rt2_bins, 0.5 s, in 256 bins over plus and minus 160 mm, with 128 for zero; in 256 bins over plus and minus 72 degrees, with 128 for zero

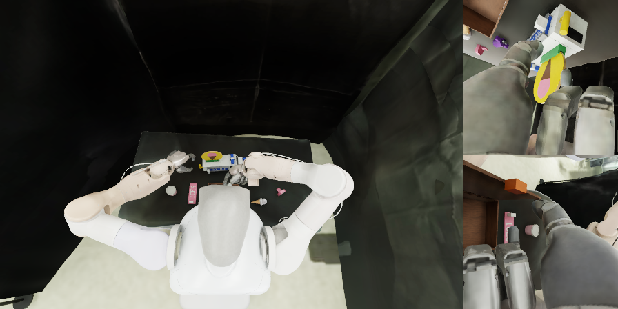R 272 -12 253, -70 47 -53, -62 -4 78, 37, tips -48 -74 200, -45 -119 199, -22 -78 98, -3 -80 91, 16 -86 80. L 428 190 182, 13 -34 -93, 97 -14 18, 41, tips -46 73 197, -45 123 198, -25 78 97, -3 80 93, 15 86 83. Camera -11 -22 1219, 44 -1 -90, 1 -100 2

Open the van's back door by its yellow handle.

0 224 105 104 137 79 125 56 122 141 129 121 112 130 128 128 128 128 128 128 128 128 128 150 116 91 120 148 149 151 128 128 128 128 128 128 128 128 128 128 128 128 128 128 128
